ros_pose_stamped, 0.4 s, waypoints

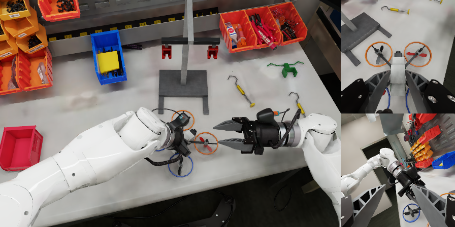R 355 -112 212, 16 98 11, 88 -10 -46, 58. L 424 -25 77, 22 -44 -87, -88 -47 1, 31. Camera 85 87 916, 46 -10 -88, -22 -98 0
right_pose: {position: {x: 0.3545, y: -0.1124, z: 0.2125}, orientation: {x: -0.598, y: -0.297, z: -0.437, w: 0.602}}
right_gripper: {position: 0.0582}
left_pose: {position: {x: 0.4240, y: -0.0250, z: 0.0769}, orientation: {x: 0.830, y: -0.497, z: 0.213, w: 0.136}}
left_gripper: {position: 0.0310}

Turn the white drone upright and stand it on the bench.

right_pose: {position: {x: 0.3586, y: -0.0796, z: 0.2165}, orientation: {x: -0.596, y: -0.299, z: -0.437, w: 0.604}}
right_gripper: {position: 0.0572}
left_pose: {position: {x: 0.4122, y: 0.0020, z: 0.1130}, orientation: {x: 0.786, y: -0.521, z: 0.229, w: 0.242}}
left_gripper: {position: 0.0000}
